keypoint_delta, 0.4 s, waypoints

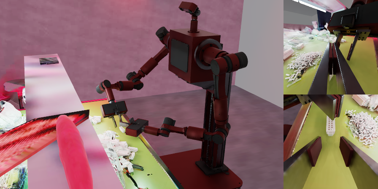R -147 856 1783, 30 76 -57, -89 0 -47, 35. L -124 828 1739, -89 0 45, 45 1 89, 1. Camera 878, 0 34 94, 100 0 0

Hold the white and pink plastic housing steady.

R500500500504500501496500497 L500500500499501495503501504
